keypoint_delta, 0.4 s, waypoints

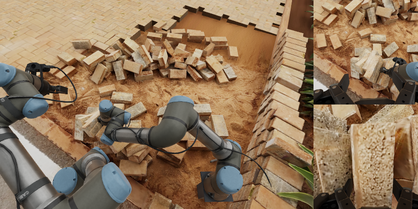R -344 1081 529, -17 98 2, 87 16 -46, 77. L -488 644 510, 1 87 49, 100 -2 2, 88. Camera 1360, 1 82 57, 100 -1 0

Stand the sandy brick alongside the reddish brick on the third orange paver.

R500500500504501497496499503
